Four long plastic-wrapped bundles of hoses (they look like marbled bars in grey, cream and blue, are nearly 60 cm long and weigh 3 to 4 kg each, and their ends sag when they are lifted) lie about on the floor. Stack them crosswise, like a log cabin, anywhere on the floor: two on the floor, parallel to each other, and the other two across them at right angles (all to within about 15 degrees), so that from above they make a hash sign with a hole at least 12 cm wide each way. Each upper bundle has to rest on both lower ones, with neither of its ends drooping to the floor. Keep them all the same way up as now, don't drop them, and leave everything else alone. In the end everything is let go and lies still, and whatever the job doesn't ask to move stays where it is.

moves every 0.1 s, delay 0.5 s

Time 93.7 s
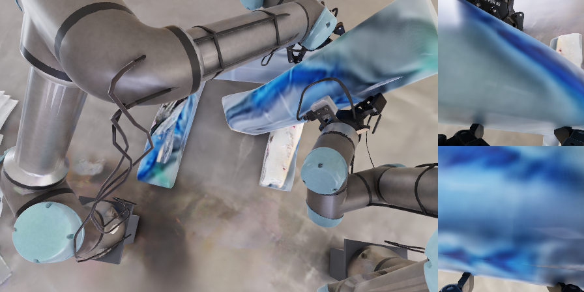C574 R589655327554547569557419511088 L570661351538574445412547501087

L501518496497504512500
L501517495497506511500
L500514494498509509500
L500512493498511507500
L499509493499513505500
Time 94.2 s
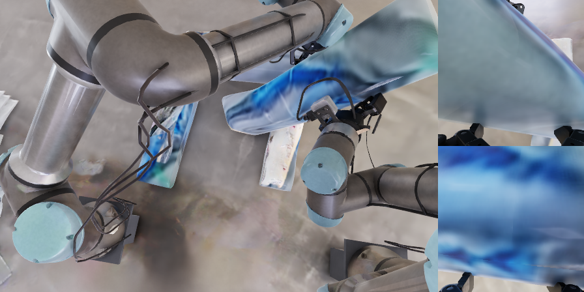C574 R589655327554547569557419511088 L571666351527577442406534502087

L499506492499515503500
L499504492500515502500
L499503492500514501500
L499503494500511501500
L499502495500509501500
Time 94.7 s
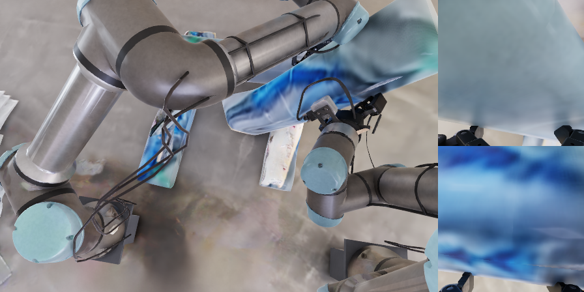C574 R589655327554547569557419511088 L571670350515577438403524507087

L499502496499506501500
L500502497499504500500
L500502497
L500501497
L500501497
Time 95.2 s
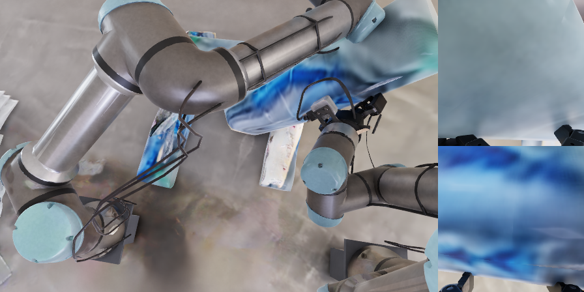C574 R589655327554547569557419511088 L571671349504578437405522521087

L500501497
L500501497
L500501497
L500501497
L500501497
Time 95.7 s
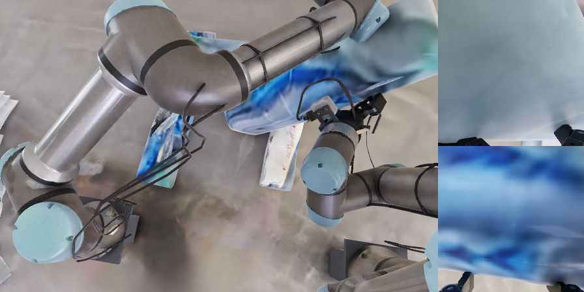C574 R589655327554548569557419511088 L571671349502578437406522525087

L500501497
L500501497
L500501497
R499499501501500500500 L500501497
R500499501502501499500 L500502497500500499500
R500499502503501497500 L499502497499500497500
R501498502504502496500 L498503497499500495500
R501498503505503495500 L498501498499499493500
R502498503505503494500 L497501499499499492500
R502498503506504494500 L497501499499499493500
R502498504506504495500 L498500499499499494500
R501499503507504497500 L498499499499500496500
R500499503507504499500
R500499502506503501500
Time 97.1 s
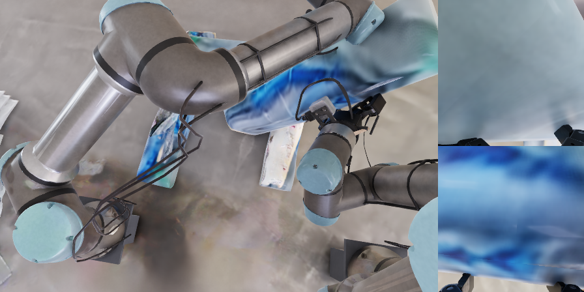C574 R589655327557544569555417507088 L571672348505577437407526525088

R499500502506503503500 L499499499500501499500
R499501501505503503500
R499503500504502504500 L500499500500502500500
R497505500503502503500
R496507499503501503500
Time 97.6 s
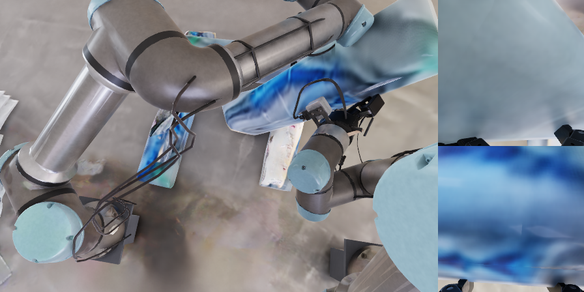C574 R590654328562537570552414500088 L570673348510577436408531524088

R494510500
R492511500
R491513501
R490514501
R490515501499500500500
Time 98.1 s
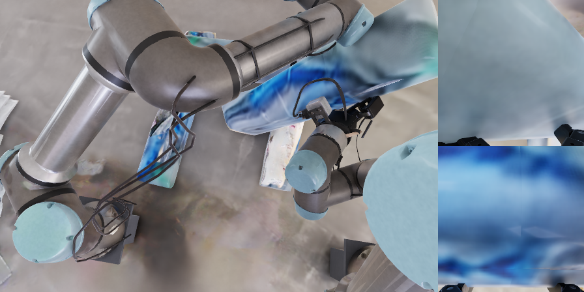C574 R590655328562536570554416495088 L570673348509577436408532525087

R490515501
R490515501
R489515501499501500500
R489515501
R489515501
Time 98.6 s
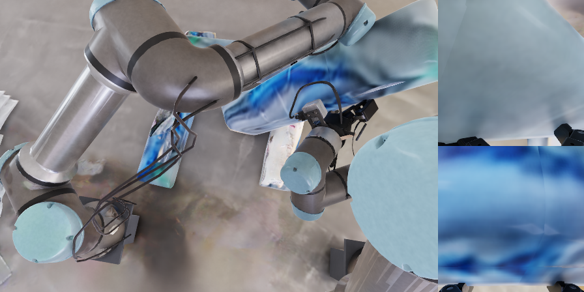C574 R588658328562536570555417493088 L570672348509576436409532526087

R489515501
R489515501
R490515500499501500500
R490515500
R490515500
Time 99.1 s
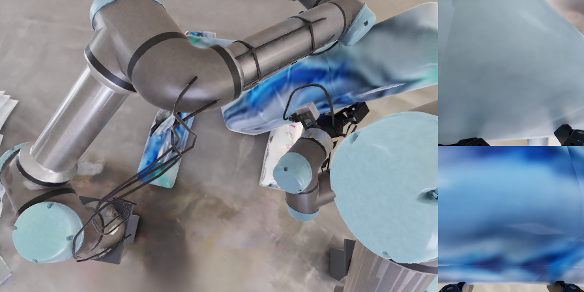C574 R585662328563536569555417493088 L570672348509576436409532526087

R490515500
R490515500
R490515500499501500500
R490516500
R490516501
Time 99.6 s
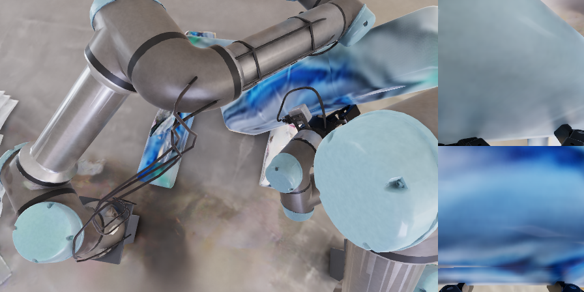C574 R583666328563536568555417493088 L570673348509576436409532525087

R489516501
R489516501498500500500
R489515501
R488516501498500499500 L500498500
R487517502497500499500 L501497499
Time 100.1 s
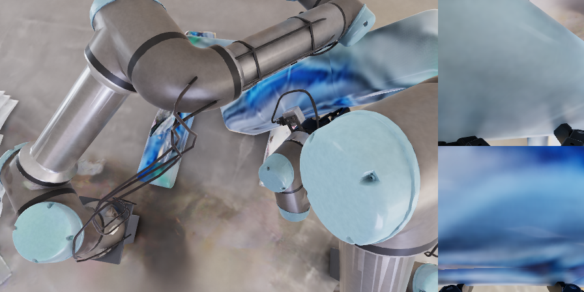C574 R580671328564537567555417492088 L570673348508576436409531526087

R500500500500500500500 L500500500500500500500
R500500500 L500500500
R501498500 L500500500
R504494500
R504495499
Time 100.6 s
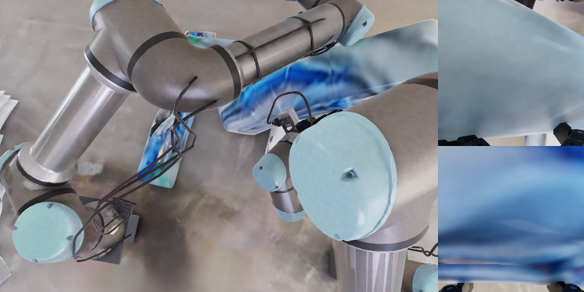C574 R578674328566537566555417492088 L569673349508577436408531526086

R503495500
R502496500
R501497500
R500498500
hold
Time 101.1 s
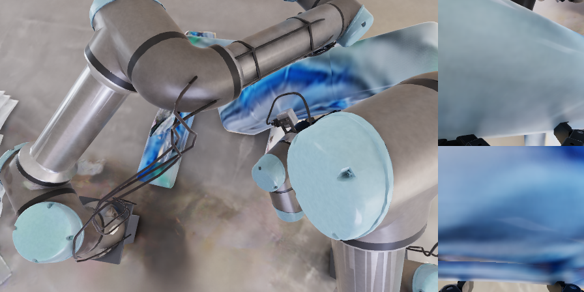C574 R578674328566537566554416492088 L569674349508577436408531526087

hold
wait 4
L500500501
L500500501501501500500
R499500499500498501500 L500499501502503500500
R499500499501497502500 L499499502504504500500
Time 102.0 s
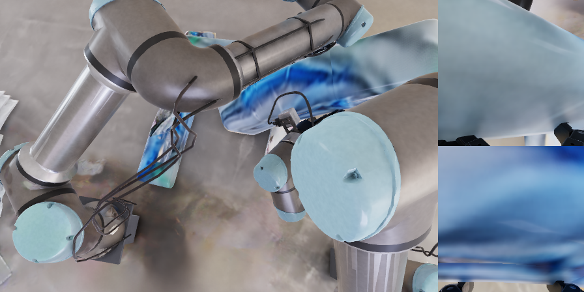C574 R578673328565537566555417492088 L569674348508577436408531526087

R498501498501496504500 L500499501504504500500
R497501498501496505500 L500499500504504500500
R496502497500496506500 L500499499503503499500
R495503496499497507500 L501499498503502499500
R493504495498498508500 L502499497502502497500
R492505495498499508500 L503500496501502496500
R490507494497500508500 L504501495500503495500
R488509494497501508500 L505501494500503494500
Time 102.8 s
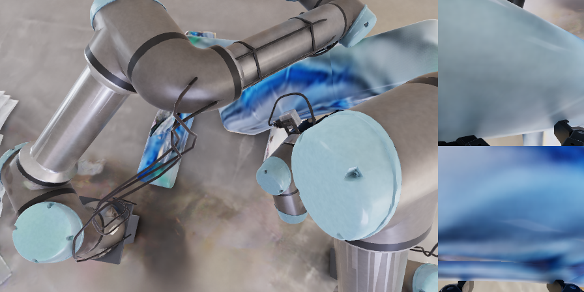C574 R578673328563537568557418493088 L569674349506578438409530529087

R486511494497502507500 L506501494499504492500
R485512494497502507500 L507500493499504491500
R485512494497502505500 L508500493499504490500
R485514495497502505500 L508500493499504490500
R500500500500500500500 L500500500500500500500
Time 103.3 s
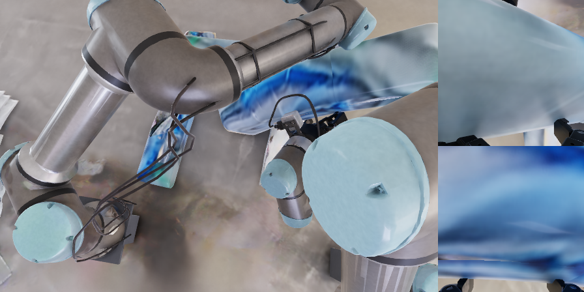C574 R576673326558543569563422495088 L569674348506580440410531532087

L500500500500500500500
R501499500 L499500502
R502499500 L497498505
R503499499 L498499504
R503501499 L498500504
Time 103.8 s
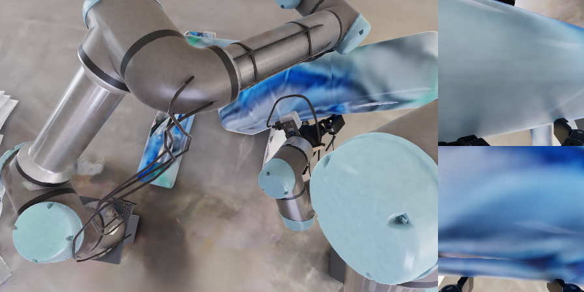C574 R574675325557547567567426494088 L570675347510579440414538536087

R502501499 L498500503
L499501502
hold
hold
hold
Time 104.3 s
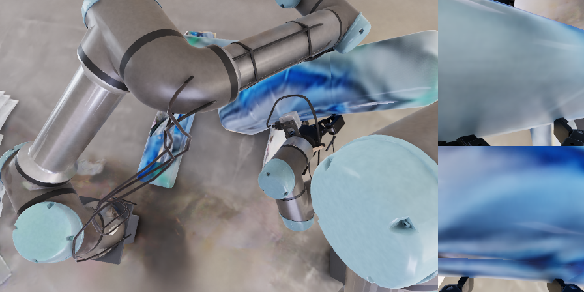C574 R574674325557546568567426494088 L570675348510579440415538536087

hold
hold
hold
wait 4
R499499500 L500502499499501499500
R498499499500502500500 L501502498498502498500
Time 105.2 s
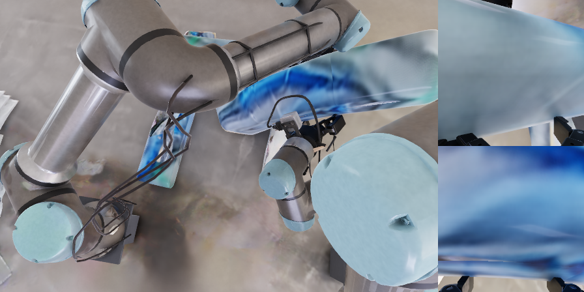C574 R574674324557546567567426495088 L569675348510579440415538536087

R498499497499503500500 L502503496497503497500
R497499496499504501500 L503504494496504495500
R496499495499505501500 L504504493496505494500
R497499494499506501500 L506505491495505494500
R497500493499507502500 L507507490494506493500
R498501492499507502500 L508508489494506494500
R499502491499508503500 L510509488494506494500
R500503490499508503500 L511509487495505494500
R501503490499508503500 L511510486495504495500
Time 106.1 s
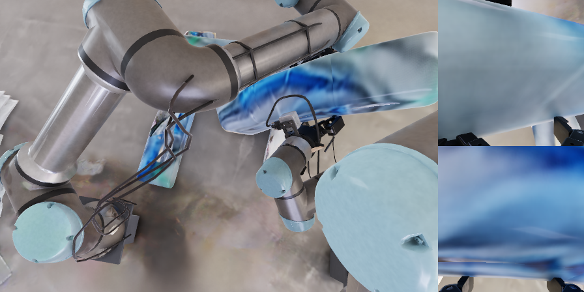C574 R574675323559547565567426493088 L570675347511577437417542538087

R501504489500508503500 L511510486496503495500
R502504489500508503500 L511510485496502496500
R502505489501509503500 L511511485497501496500
R502505489501509502500 L510511484497501497500
R502506489501509502500 L510511484497500497500
